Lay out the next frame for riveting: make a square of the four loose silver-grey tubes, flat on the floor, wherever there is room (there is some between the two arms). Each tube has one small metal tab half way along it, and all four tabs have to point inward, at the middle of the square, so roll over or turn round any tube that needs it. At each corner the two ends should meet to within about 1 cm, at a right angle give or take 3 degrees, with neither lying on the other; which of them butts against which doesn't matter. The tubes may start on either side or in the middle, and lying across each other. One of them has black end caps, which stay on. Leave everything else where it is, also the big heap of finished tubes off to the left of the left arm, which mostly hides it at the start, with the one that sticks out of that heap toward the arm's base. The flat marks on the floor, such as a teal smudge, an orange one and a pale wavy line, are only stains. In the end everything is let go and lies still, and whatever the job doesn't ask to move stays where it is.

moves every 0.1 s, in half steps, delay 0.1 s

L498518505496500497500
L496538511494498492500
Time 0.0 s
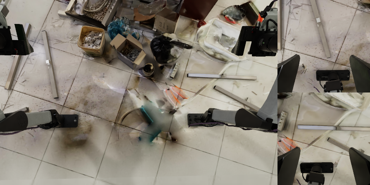C580 R607654321500586551600500500087 L384655319500587550600501499087

L491582513480494485493
L485614516472492478493
L482640519465490472470
L482654519462488467474
L482656517466488465483
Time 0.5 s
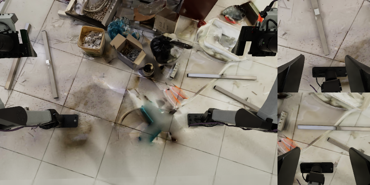C580 R607654321500586551600500500087 L380674319505595532600492505063

L483654515469486466500
L488648508474486468500
L494642501477488469500
L506612493484492474500
L511584490489494481500
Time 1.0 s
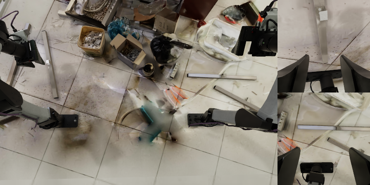C580 R607654321500586551600500500087 L375706319520597510596478519054

L515544493496498486500
L514520498499498489500
L514508496498498490500
L514506491495500489500
L515506489495500489500
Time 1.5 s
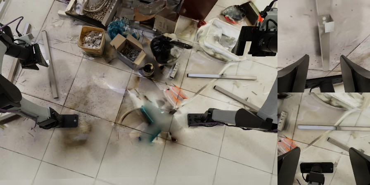C580 R607654321500586551600500500087 L375713320522597510595476521054

L516506488493498490500
L516506488493498490500
L516506486493500490500
L516506486493500490500
L516506486493500490500
L516506486493498490500
L516506486493498490500
L516506486493500490500
L512528503498496490494
L508550518500494491494
L516570515498492490490
L522578505493492490493
L527566492492494488500
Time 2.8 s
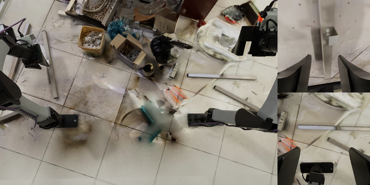C580 R607654321500586551600500500087 L374720322522597511595476522044

L526554490492496488500
L525532493493498490500
L523518494496498491500
L523512492494498492500
L522512490494498492500
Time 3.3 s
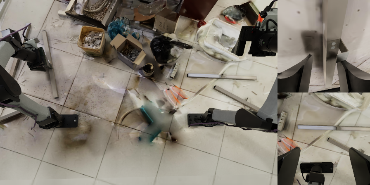C580 R607654321500586551600500500087 L375727322523597510594475524042

L520512491494500492500
L519512489494500492500
L519512489494500492500
L519512489494500492500
L519512489494500492500
L519512489494500492500
L519512489494500492500
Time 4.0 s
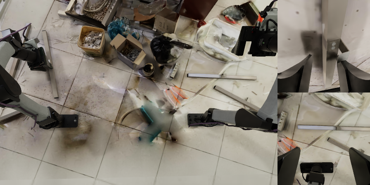C580 R607654321500586551600500500087 L376727322524597510593474525042

L515510489493500494500
L510502493496498495500
L505494497
L505494497
L505494497
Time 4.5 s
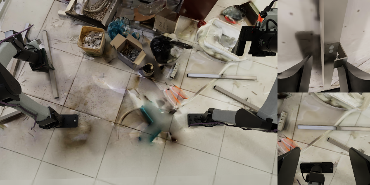C580 R607654321500586551600500500087 L377729321525596508593474525042

L505494497
L505494497
L504494498
L503496496
L503496496
L503496496
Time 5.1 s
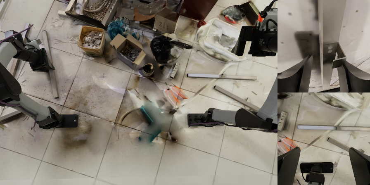C580 R607654321500586551600500500087 L377729321526596509593473525042

L501496497
L501496497497500499460
L500496496497500499460
L500496496497500499476
L500496496497500499478
L500496496497500499478
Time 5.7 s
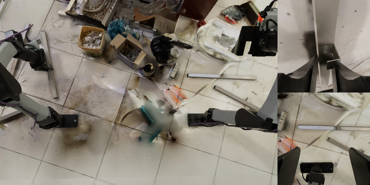C580 R607654321500586551600500500087 L378729321526596509593472525022

L500496496498500501478
L500496496
L500496496
L500496496
L498496496
L500496496
L500496496
L500496496
L498496496
L498496496
L498496496
L498496496
L498496496
L498496496
L501452478490502507490
L504408461482504513490
L523370465484512523490
L538344478494520534490
L572348489504534542490
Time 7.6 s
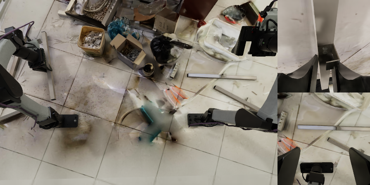C580 R607654321500586551600500500087 L381719318522598501595478523023

L593364487507544548490
L609386478509548549490
L611400477516550550490
L607410470525548548490
L606414471532546545490
